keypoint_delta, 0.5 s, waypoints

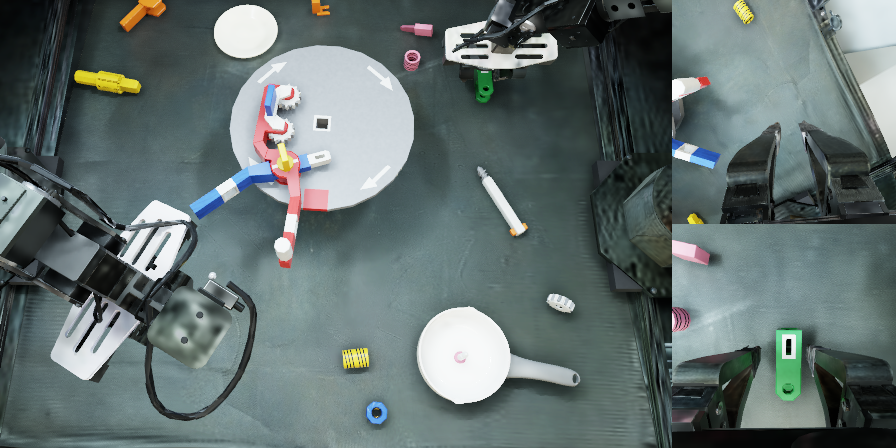R 216 758 500, -3 96 27, 100 3 0, 40. L -158 565 98, 23 97 -12, -47 0 -88, 16. Camera 776, 0 95 33, 100 0 0

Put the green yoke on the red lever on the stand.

R503503498498501498507500496 L500500500502500504497500496
